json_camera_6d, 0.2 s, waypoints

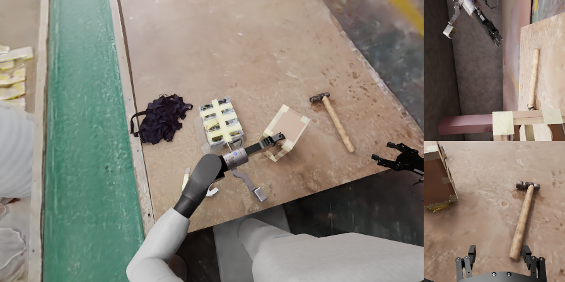R 586 36 597, -44 -44 78, 83 -53 17, 71. L 235 -9 604, 92 -38 10, 4 34 94, 10. Camera 778, -5 -34 -94
{"right": {"position": [0.586, 0.036, 0.597], "rotation": [-0.341, -0.725, -0.599, 0.832, -0.529, 0.166], "gripper": 0.071}, "left": {"position": [0.235, -0.009, 0.604], "rotation": [0.394, 0.860, -0.325, 0.035, 0.339, 0.940], "gripper": 0.010}}

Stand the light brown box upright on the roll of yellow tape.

{"right": {"position": [0.586, 0.036, 0.597], "rotation": [-0.341, -0.725, -0.599, 0.832, -0.529, 0.166], "gripper": 0.071}, "left": {"position": [0.236, -0.006, 0.605], "rotation": [0.390, 0.860, -0.329, 0.039, 0.342, 0.939], "gripper": 0.000}}
